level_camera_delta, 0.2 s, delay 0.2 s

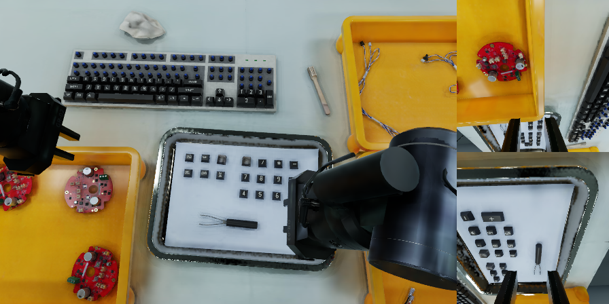R 98 494 36, -26 96 2, -8 0 -100, 29. L -270 473 151, 25 97 -2, 9 0 100, 22. Camera 604, -1 96 29, 100 1 0

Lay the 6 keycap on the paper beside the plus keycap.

R620480517500501500501 L500500500500500500499
